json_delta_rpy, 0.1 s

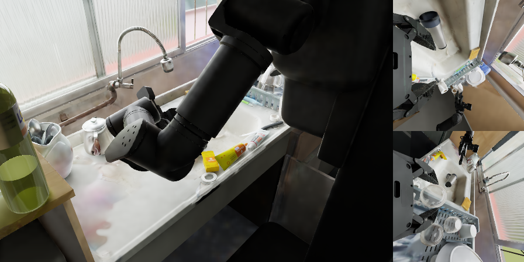R 318 -368 265, 53 59 -61, 48 -80 -35, 76. L 360 40 221, 11 -91 -39, -56 -39 73, 95. Camera -278 683 817, 57 -58 -58, -71 -70 0

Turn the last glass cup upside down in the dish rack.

{"right": {"position": {"x": -0.1, "y": -8.2, "z": -5.1}, "rotation": {"roll": -3.3, "pitch": -0.1, "yaw": -0.3}, "grip": 0.37}, "left": {"position": {"x": 0.0, "y": 2.6, "z": -3.2}, "rotation": {"roll": 2.2, "pitch": -1.2, "yaw": -2.4}}}
